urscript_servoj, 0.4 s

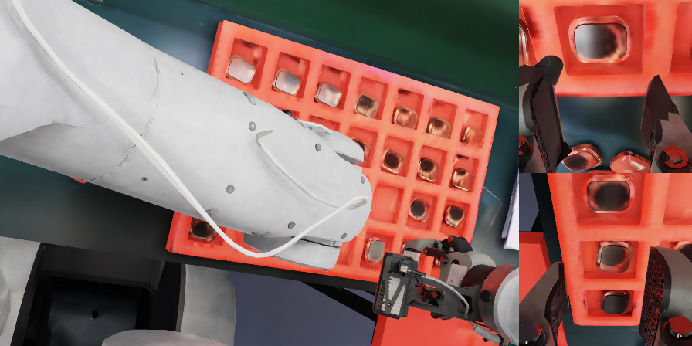R joints -70 -10 43 -141 -42 -28 76, 187 -264 108, 0 0 -100, 100 1 0, 39. L joints 4 -73 25 -107 22 5 -60, 251 8 63, 2 -10 -100, -100 4 -2, 40. Camera 254 252 709, 1 -41 -91, 22 -89 40
servoj([-1.2236, -0.1664, 0.7527, -2.4597, -0.7403, -0.4941, 1.3323]) # right
rq_move(172) # right
servoj([0.0697, -1.2786, 0.4329, -1.8720, 0.3817, 0.0808, -1.0529]) # left
rq_move(171) # left

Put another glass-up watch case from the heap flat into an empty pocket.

servoj([0.0173, -0.7519, 0.5834, -2.1352, 0.8442, -0.2099, -0.6439]) # left
